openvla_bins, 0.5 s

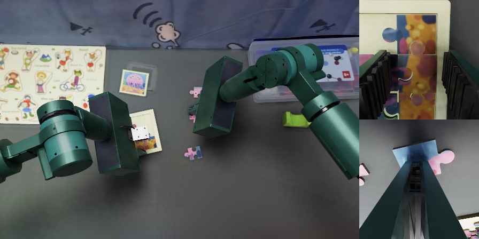R 37 -22 728, -34 18 92, -22 94 -26, 2. L -98 58 704, 26 22 94, 22 93 -29, 37. Camera 714, 0 -28 -96

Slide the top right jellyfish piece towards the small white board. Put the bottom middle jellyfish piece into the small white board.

105 143 123 128 124 114 6 129 125 120 128 128 128 104
